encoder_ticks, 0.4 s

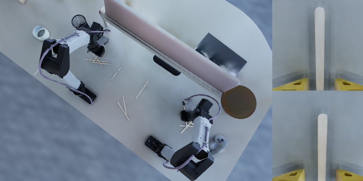R joints -3 98 52 -45 0 -44, 267 -323 12, -1 0 -100, 66 -76 -1, 26. L joints 14 101 56 -46 1 10, 274 377 12, -2 -1 -100, 7 -100 1, 22. Camera 124 -43 964, 9 7 -99, 58 -81 -1
2015,3161,2642,1531,2051,1550,26,2205,3196,2685,1522,2055,2162,22

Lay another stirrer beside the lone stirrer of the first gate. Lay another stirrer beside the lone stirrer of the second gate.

2015,3164,2640,1535,2051,1553,21,2203,3199,2683,1521,2053,2161,17
